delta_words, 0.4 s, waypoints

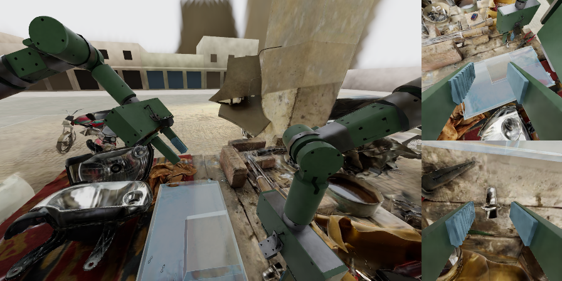R 153 389 168, 0 100 1, -25 -1 97, 50. L -84 179 310, 63 76 -12, -17 -1 -99, 48. Base. Camera 430, 0 42 91, 100 0 0

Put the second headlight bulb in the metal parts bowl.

R down 23 tipaway 0 open 1 L right 0 tipaway 0 close 1 B500500500
